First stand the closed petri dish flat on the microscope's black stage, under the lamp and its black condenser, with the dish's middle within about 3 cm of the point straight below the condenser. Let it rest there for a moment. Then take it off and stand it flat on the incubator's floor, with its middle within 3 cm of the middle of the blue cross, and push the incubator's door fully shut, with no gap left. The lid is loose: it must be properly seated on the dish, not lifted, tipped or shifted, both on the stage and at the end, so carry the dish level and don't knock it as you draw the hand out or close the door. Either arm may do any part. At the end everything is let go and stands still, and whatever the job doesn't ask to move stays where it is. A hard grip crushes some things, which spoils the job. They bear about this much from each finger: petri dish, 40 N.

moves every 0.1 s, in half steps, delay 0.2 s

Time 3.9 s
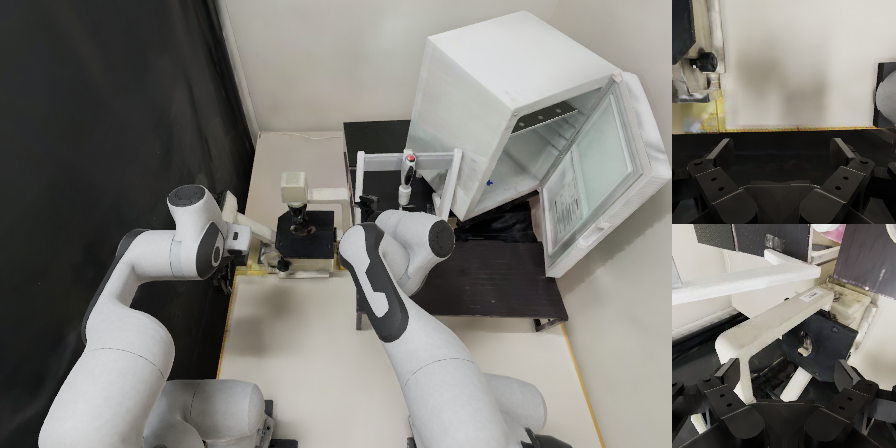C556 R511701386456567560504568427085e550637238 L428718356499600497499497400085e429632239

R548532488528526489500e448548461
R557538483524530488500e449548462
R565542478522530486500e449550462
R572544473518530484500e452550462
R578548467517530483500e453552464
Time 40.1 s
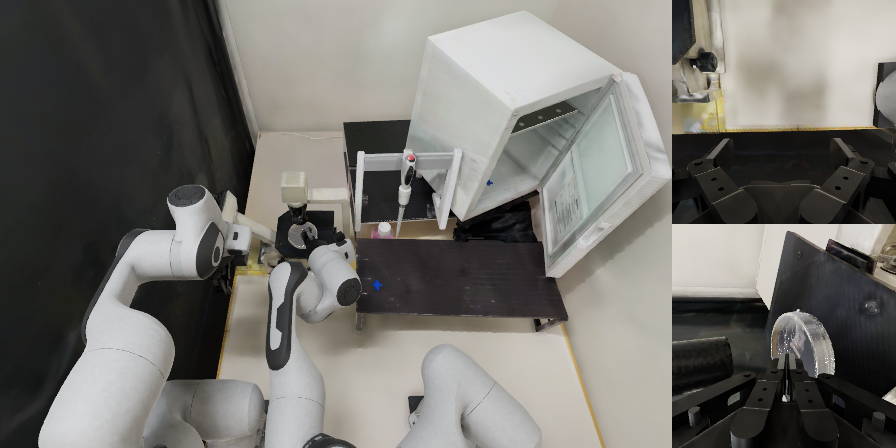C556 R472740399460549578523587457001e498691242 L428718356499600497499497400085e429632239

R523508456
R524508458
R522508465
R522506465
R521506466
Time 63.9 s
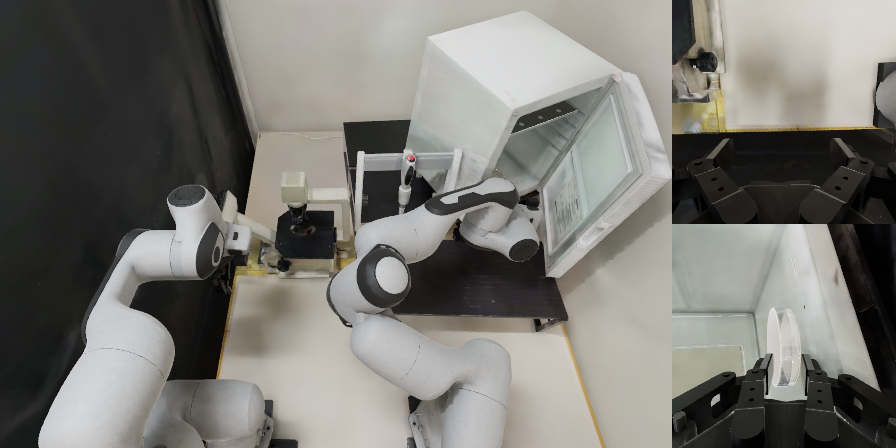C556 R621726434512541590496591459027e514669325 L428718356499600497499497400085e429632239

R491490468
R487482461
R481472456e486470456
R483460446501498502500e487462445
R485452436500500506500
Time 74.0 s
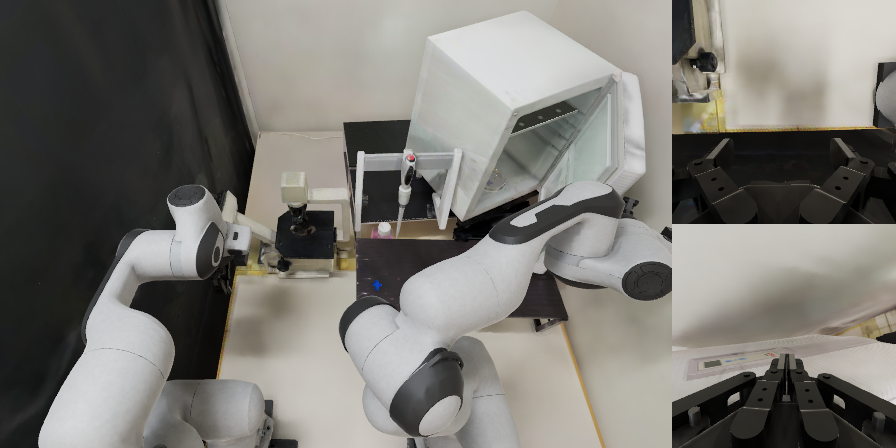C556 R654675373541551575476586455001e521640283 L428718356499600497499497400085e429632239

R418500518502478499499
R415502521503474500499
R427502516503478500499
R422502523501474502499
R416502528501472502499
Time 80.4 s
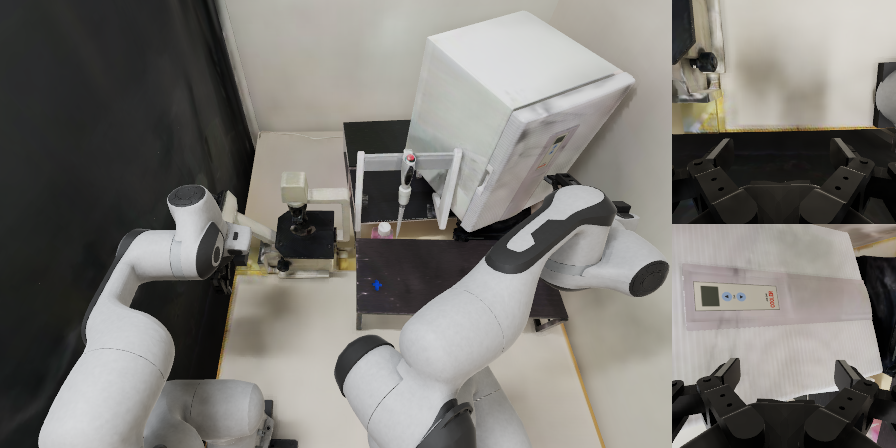C556 R622674385499549587501587451085e521640268 L428718356499600497499497400085e429632239

R491502487
R493500492
R496498498
hold
R501500504
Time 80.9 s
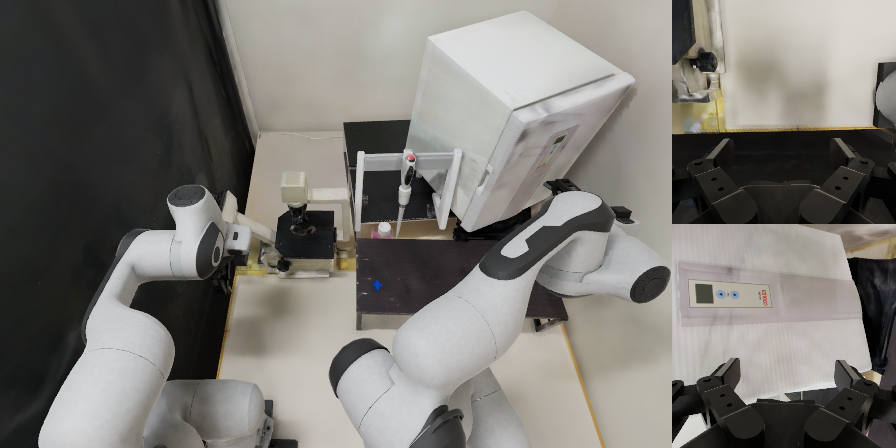C556 R621675381500550587502587450085e519642267 L428718356499600497499497400085e429632239

R502502506
R502502506
R502502506
R502502506
R502502506
R502502506
R504502505
R504502505
R504500505
R504500505
R504500505
R505500503
R505500503
R503498503
R503496503
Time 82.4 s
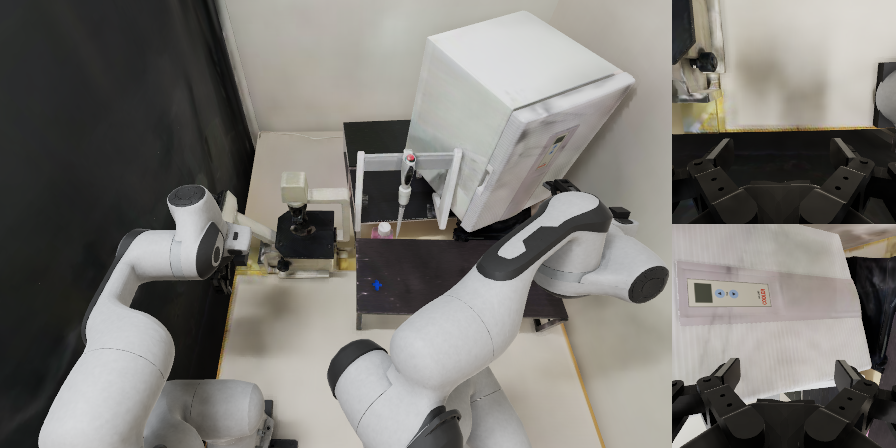C556 R621675381500550586501586450085e518643267 L428718356499600497499497400085e429632239

R503494503
R503494503
R501496502
hold
hold
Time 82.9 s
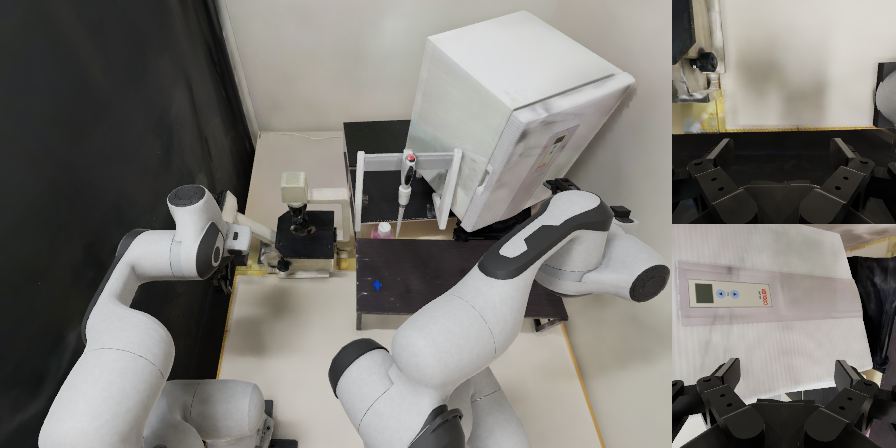C556 R621675382500550586501586450085e519643267 L428718356499600497499497400085e429632239

done
